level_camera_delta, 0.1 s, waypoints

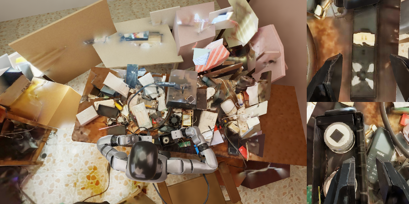R 137 1026 112, -64 77 1, -18 -17 97, 24. L -22 1065 66, 59 81 -1, -1 -1 -100, 59. Camera 1096, 1 95 31, 100 -1 0

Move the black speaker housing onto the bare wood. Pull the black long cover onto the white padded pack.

R495503501500499500499 L504500500501501500499
